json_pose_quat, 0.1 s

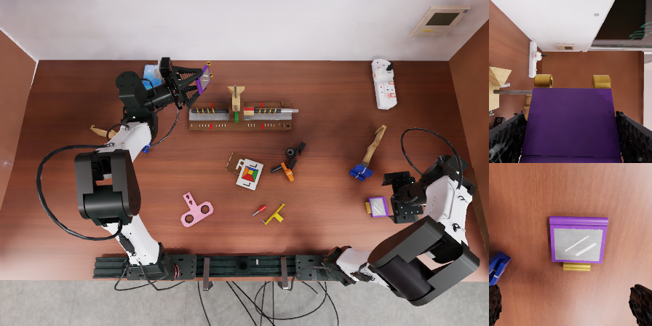R 192 -428 91, 5 3 -100, -99 -9 -6, 88. L 496 131 249, 45 -90 -1, 2 0 100, 64. Camera 38 5 903, 31 0 -95, 0 -100 0
{"right": {"position": [0.192, -0.428, 0.091], "rotation": [0.031, -0.738, 0.674, -0.009], "gripper": 0.088}, "left": {"position": [0.496, 0.131, 0.249], "rotation": [0.686, 0.691, 0.168, 0.156], "gripper": 0.064}}

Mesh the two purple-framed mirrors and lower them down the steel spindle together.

{"right": {"position": [0.184, -0.433, 0.084], "rotation": [0.012, -0.731, 0.682, 0.005]}, "left": {"position": [0.497, 0.131, 0.249], "rotation": [0.686, 0.690, 0.169, 0.157], "gripper": 0.023}}
